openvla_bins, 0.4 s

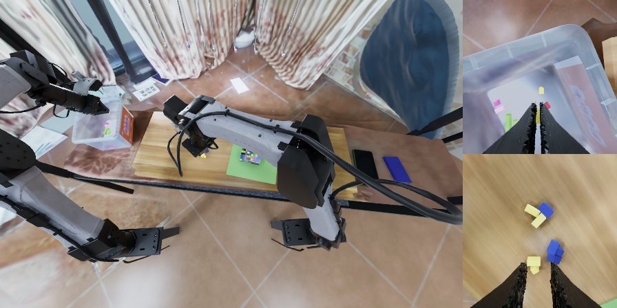R -119 -22 557, -18 27 95, 66 -68 32, 25. L -511 -177 584, 12 1 99, 97 19 -12, 6. Camera 555, 2 -40 -92

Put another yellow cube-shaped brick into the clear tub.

128 128 128 128 128 129 66 127 139 152 129 127 127 9
